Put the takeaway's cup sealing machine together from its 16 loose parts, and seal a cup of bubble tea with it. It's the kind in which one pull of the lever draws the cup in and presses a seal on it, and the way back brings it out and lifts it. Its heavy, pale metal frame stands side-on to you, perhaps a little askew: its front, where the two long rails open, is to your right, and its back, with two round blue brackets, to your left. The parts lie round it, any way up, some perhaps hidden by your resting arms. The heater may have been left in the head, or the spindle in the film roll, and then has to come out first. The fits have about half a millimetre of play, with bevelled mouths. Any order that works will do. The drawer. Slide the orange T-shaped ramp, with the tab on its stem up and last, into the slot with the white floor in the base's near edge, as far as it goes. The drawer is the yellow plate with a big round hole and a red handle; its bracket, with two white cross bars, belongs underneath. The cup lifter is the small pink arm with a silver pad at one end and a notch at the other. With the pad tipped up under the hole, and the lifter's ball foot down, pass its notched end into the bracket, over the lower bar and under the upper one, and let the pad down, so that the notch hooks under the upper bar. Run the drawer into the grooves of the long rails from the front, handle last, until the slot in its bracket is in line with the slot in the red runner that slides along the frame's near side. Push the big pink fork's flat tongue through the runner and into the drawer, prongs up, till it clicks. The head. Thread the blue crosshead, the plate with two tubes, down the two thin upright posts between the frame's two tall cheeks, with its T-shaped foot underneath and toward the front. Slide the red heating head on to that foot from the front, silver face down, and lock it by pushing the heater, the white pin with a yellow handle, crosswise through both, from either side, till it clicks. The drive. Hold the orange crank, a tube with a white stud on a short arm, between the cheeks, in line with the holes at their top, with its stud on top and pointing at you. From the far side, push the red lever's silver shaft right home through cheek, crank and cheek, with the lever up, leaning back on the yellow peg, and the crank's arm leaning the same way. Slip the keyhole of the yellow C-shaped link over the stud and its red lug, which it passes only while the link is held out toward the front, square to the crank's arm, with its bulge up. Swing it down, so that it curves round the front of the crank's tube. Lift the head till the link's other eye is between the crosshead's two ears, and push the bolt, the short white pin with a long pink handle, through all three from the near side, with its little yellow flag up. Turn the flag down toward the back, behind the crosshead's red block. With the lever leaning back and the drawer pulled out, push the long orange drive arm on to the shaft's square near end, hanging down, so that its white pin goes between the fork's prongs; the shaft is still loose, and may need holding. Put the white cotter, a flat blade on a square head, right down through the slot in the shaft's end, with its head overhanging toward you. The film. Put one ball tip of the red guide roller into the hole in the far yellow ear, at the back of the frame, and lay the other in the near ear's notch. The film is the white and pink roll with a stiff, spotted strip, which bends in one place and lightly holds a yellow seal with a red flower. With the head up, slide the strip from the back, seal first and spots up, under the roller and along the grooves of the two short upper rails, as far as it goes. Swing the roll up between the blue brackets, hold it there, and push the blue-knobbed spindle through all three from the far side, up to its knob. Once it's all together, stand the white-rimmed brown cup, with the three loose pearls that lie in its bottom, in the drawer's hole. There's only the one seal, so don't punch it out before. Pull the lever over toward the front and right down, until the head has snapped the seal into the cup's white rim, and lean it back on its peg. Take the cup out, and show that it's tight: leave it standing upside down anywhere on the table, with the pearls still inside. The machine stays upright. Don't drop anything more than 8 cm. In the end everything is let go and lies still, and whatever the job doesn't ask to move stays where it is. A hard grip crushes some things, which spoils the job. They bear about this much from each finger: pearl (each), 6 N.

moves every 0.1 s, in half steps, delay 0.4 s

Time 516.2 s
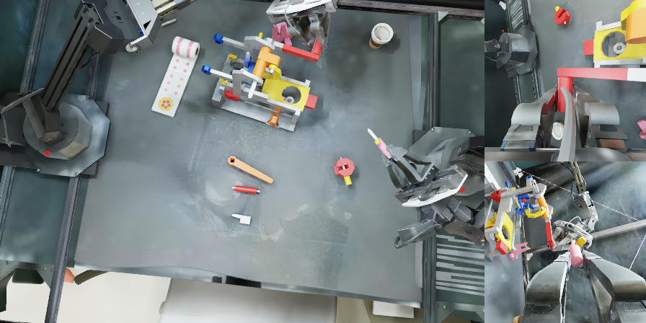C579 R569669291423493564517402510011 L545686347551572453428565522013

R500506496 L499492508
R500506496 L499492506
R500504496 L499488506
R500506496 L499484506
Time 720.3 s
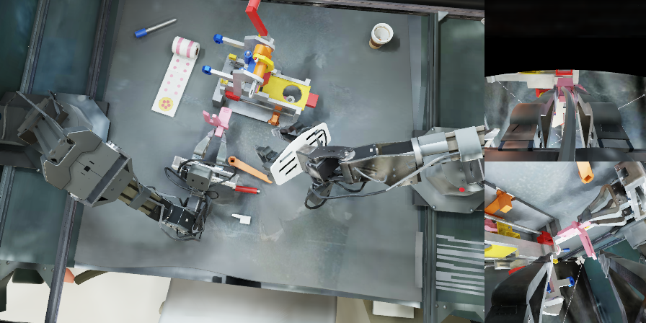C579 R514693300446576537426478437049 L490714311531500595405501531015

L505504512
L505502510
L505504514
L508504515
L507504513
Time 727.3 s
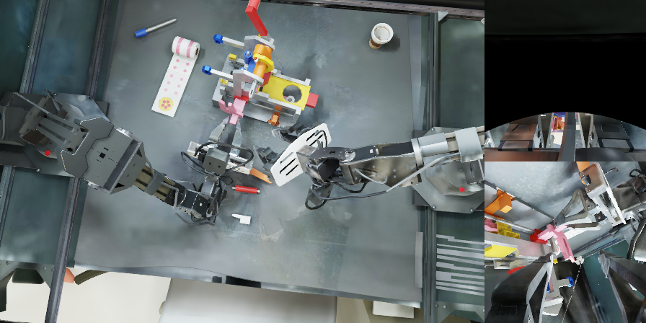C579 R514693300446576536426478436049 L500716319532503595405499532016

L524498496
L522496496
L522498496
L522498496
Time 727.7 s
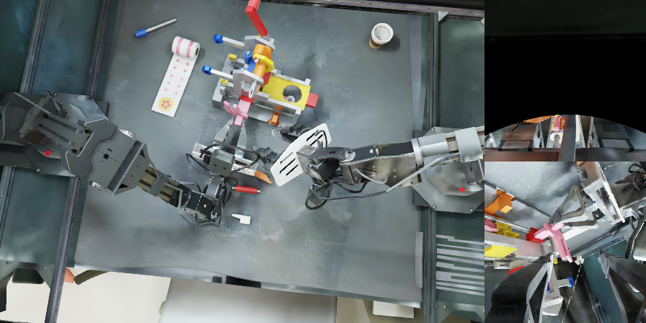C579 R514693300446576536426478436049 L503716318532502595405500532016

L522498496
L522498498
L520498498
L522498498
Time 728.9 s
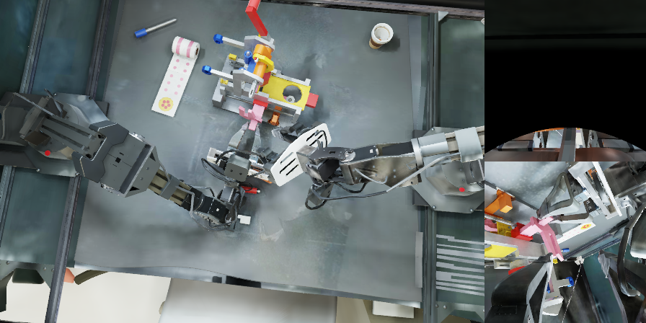C579 R514693300446576536426478436049 L511717315533502595405500533016

L507498505
L507498505
L507498505
L507498505
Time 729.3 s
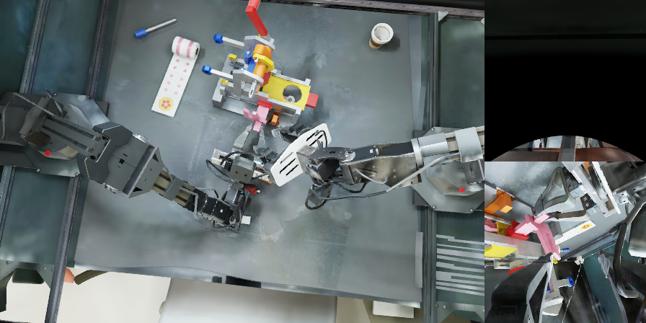C579 R514693300446576536426478436049 L513717315533502595405500533016

L505496506
L504496504
L502498504
L503496506
L503496506
L503496506
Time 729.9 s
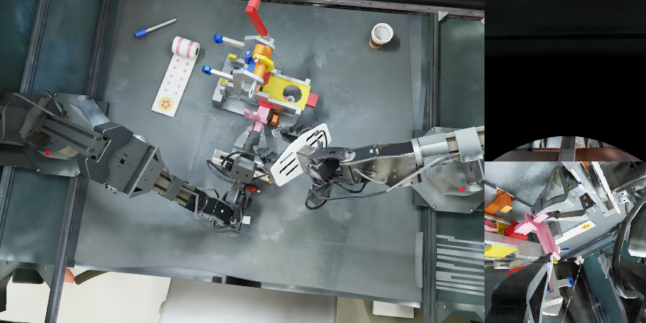C579 R514693300446576536426478436049 L513717315533502595405500533016

L503496506
L502496504
L503498506
L503498506
L500498504
L502496504
L500498504
L500498504
L500498504
L500498504
L500498504
L500496504
L500498504
L503498508
L506498516496498500500
L505498514
L504498516
L504498516
L503498514
L502498516
L501498514
L502498516
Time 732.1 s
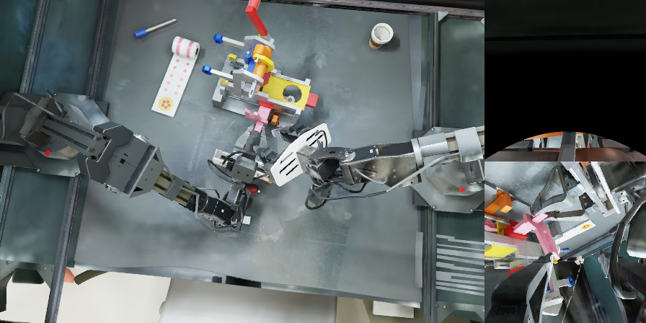C579 R514693300446576537426478436049 L514717315533503594406499533016

L502498516
L502498516
L502498516
L501498514
L501498514
L503498514
L503498514
L503498514
L502498516
L502498516
L501500514
L502498516
L503498514
L503498514
L501498514
L502498516
L501498514
L502498516
L502498516
L503498514
L501498514
L503498514
L502498516
L501498514
L502498516
L502498516
L503498514
L503498514
L501498514
L501498514
L502498516
L502498516
L502498516
L503498514
L503498514
L502498516
L502498516
L501498514
L502498516
L502498516
L502498516
L503498514
L502498516
L501498514
L502498516
L503498514
L503498514
L502498516
R518488496 L502498516
R535476492 L502498516
R549468489 L502498516
R551468487 L502498516
R553470487 L503498514
R553470489 L501498514
R551472489 L501498514
R551472487 L503498514
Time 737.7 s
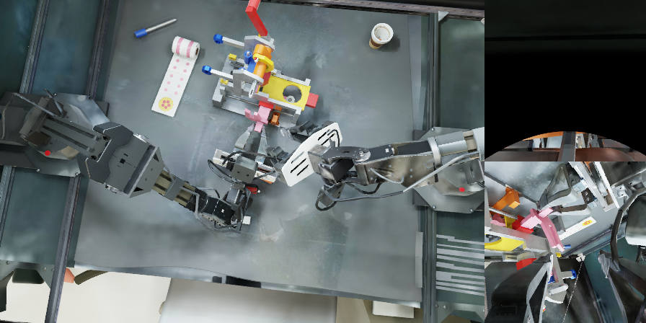C579 R520687299446576537426477437049 L514717315533503594406499533016

R533486493 L503498514
R518500494 L503498514
R506508497 L503498514
R504508498 L503498514
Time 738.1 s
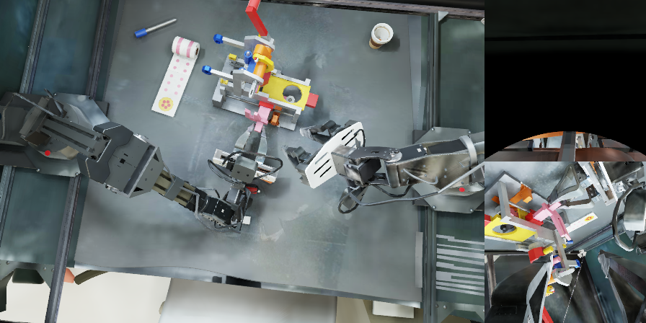C579 R529681297445575536426477437049 L514717315533503594406499533016

R502508498 L503498514
R502508498 L501498514
R502510498 L501498514
R502508498 L503498514
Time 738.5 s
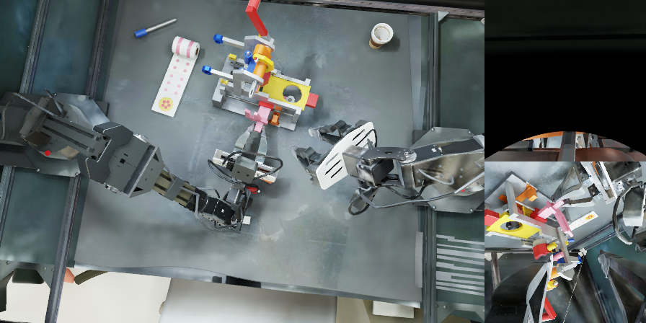C579 R531679297446576536426477437049 L514717315533503594406499533016

R502508498 L502498516
R502508498 L503498514
R502508498 L501498514
R502508498 L502498516
R500506498 L504498516
R500506498 L501496514
R500506498 L503498514
R500506500 L504498516
R500504500 L502498516
R500504500 L501498514
R500504500 L503498514
R500504500 L501498514
R500504500 L502498516
R500504500 L502498516
L504498516
L503498514
L501498514
L502498516
L504498516
L502498516
L499494514486496503490
L497488512475494509490
L499488512479496506490
L499494512488498503490
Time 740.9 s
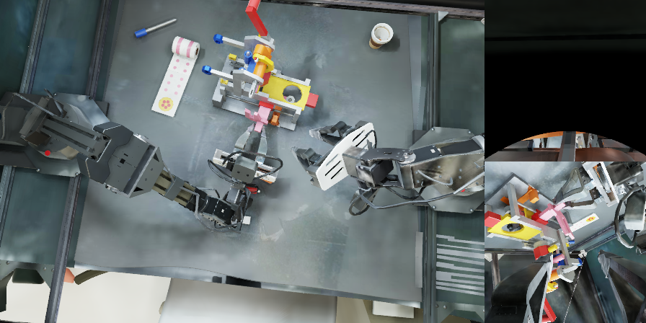C579 R531680297446576536426478437049 L514717315533503594406499533016

L496496504
L496496500
L496496500
L496496500
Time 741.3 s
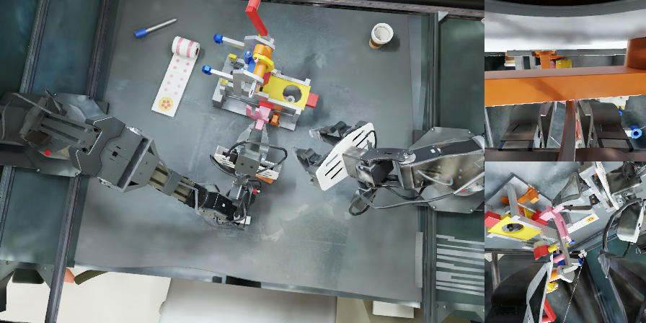C579 R531680297446576536426478437049 L514716316530513594405499531015

L496496502
L496498500
L496496500
L494496501
L496496500
L500498498
L500496498
hold
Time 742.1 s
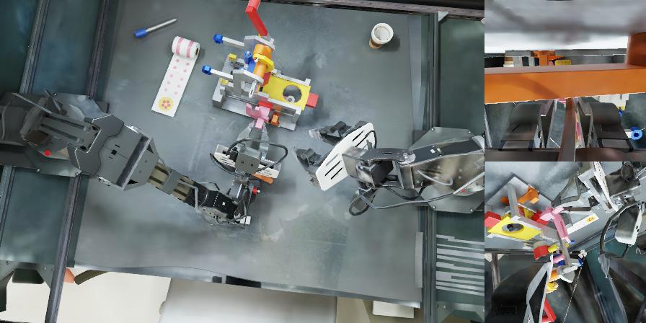C579 R531680297446576536426478437049 L514716316530514594405499531015

L500496498
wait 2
L500498504498500500507
L503496510494500501500
L503498512
L503496514
L501496514496498500500
L501496514
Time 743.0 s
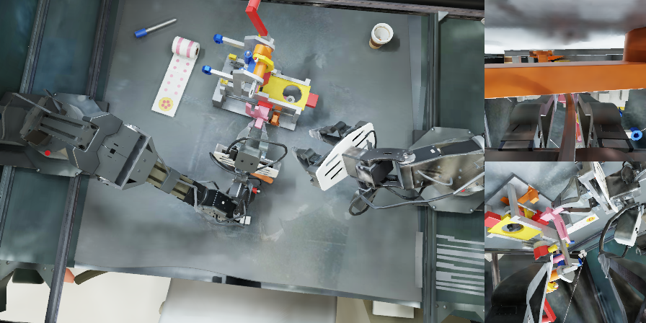C579 R531680297446576536426478437049 L514716317530516594405499531015

L502496516
L499498514
L499498510
L501498514
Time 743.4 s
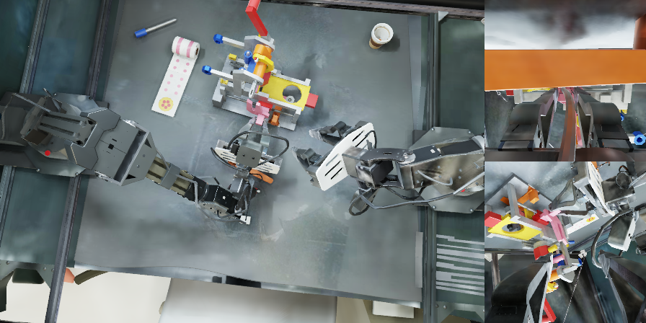C579 R531680297446576536426478437049 L514716319529518594405499530016

L504498518
L504498518
L504496520
L504498520502496498500
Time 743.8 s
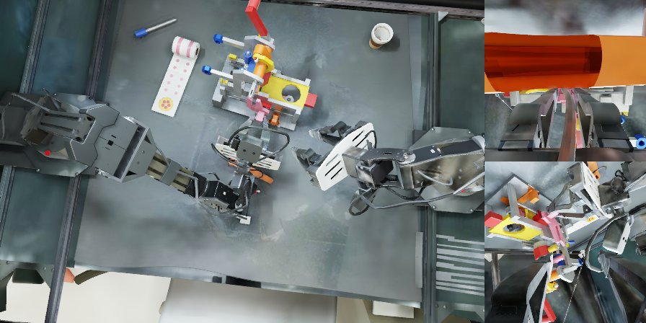C579 R531680297446576536426478437049 L514716321530519594405499531016

L504496522
L505498526
L507498531
L507496533
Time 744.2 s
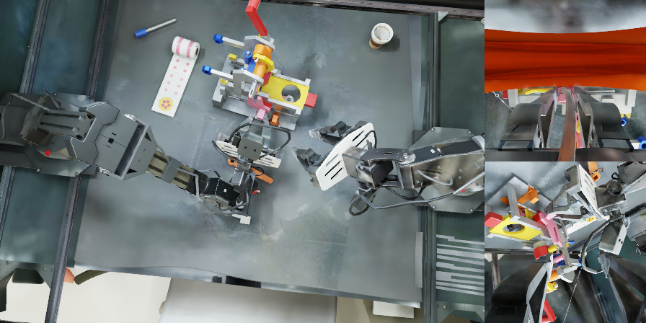C579 R531680297446576536426478437049 L515716322530519593405499531016

L505498534502494500500
L503498534502494500500
L500500500500500500500
L500500500
hold
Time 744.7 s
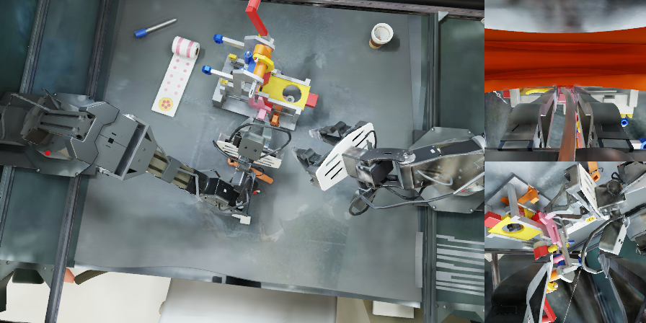C579 R531680297446576536426478437049 L516716322531519593405499532016

L500500504
L500500502500500500522
L500500502500500500522
L502498500500500500513
L503496492
L501498494
L503496494
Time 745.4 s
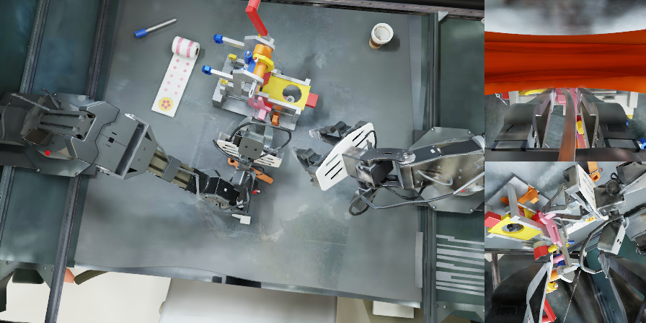C579 R531680297446576536426478437049 L515716323530519593405499531035

L503496494
L503496494
L503496494
L503496492
L503496494
L503496494
L503496494
L503496494
L503496492
L503496494
L503496492
L503496494
L503498494
L503498494
L503496494
L503496494
L503496492
L503496494
L503496494
L503498494
L503498494
L503496492
L503496492
L503496494
L503496494
L503496494
L500494478
L495492466
L489488455
L488486445
L470474445495514507512
L451462451489524513512
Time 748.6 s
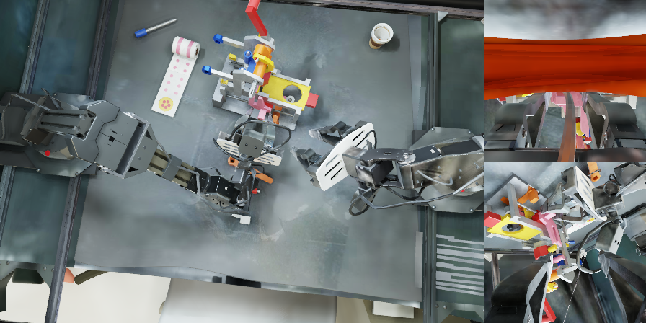C579 R531680297446576536426478437049 L514716323529520594404498530036

L452464463489522513507
L448466465487524515500
L438468466486528520500
L451472471487524515500
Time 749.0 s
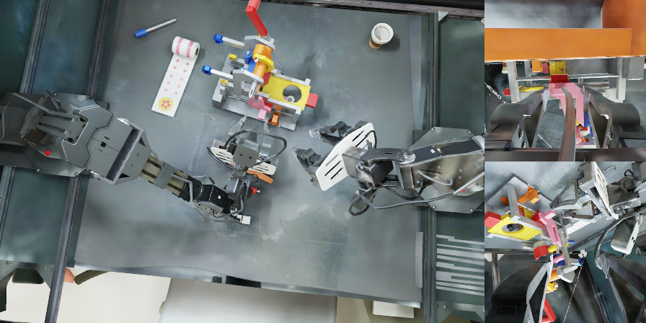C579 R531680297446576536426478437049 L510713316533523592406495535047

R494508501501498486493 L449472471488524517500
R488516501503498470493 L441470474486528522500
R490512503502502476500 L453478477489522515500
R482520506499504474500 L451476475487524515500
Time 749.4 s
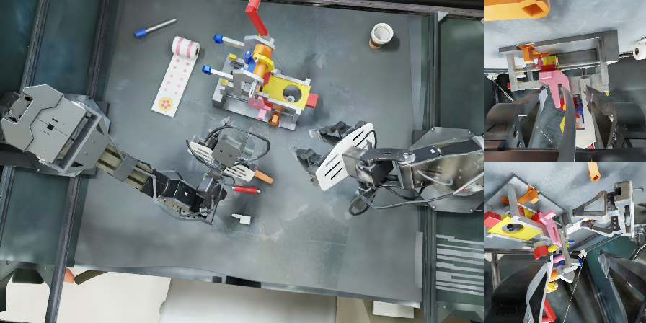C579 R531680297446576536426478437049 L501707312542534584413489548048

R475532507497502466500 L443474474486528522500
R465544510494502460500 L435466472483532526500
R459548508492502459500 L433466471481534526500
R453552511490502461500 L433468475481534526500
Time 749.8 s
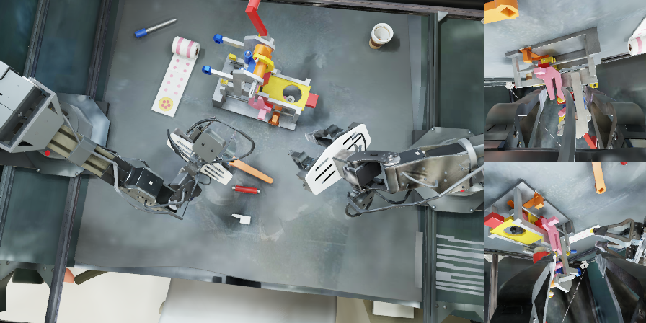C579 R529683295457583536425491434042 L492702310547545576421484559048

R451556509488500461500 L435470474481534526500
R449556509484498463500 L437470476483532526500
R449558509480496466500 L439472476483532526500
R465534508486498477500 L460486480488522519500
